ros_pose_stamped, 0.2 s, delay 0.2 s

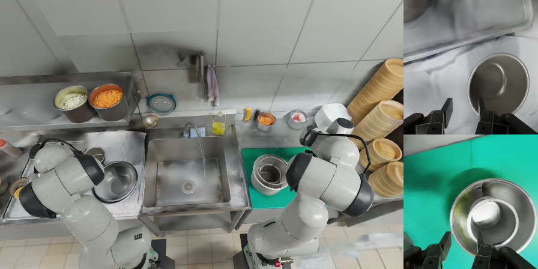R 399 -654 472, -2 -5 -100, -25 -97 5, 40. L 480 660 424, 29 -7 -96, 92 -25 29, 39. Camera -100 -7 1540, 56 -3 -83, -6 -100 -1
right_pose: {position: {x: 0.3995, y: -0.6540, z: 0.4716}, orientation: {x: 0.991, y: -0.128, z: -0.004, w: 0.026}}
right_gripper: {position: 0.0396}
left_pose: {position: {x: 0.4804, y: 0.6600, z: 0.4237}, orientation: {x: 0.785, y: 0.601, z: 0.095, w: 0.115}}
left_gripper: {position: 0.0395}

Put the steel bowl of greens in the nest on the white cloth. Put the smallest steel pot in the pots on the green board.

right_pose: {position: {x: 0.3995, y: -0.6540, z: 0.4716}, orientation: {x: 0.991, y: -0.128, z: -0.003, w: 0.026}}
right_gripper: {position: 0.0397}
left_pose: {position: {x: 0.4828, y: 0.6600, z: 0.4244}, orientation: {x: 0.783, y: 0.603, z: 0.092, w: 0.121}}
left_gripper: {position: 0.0398}
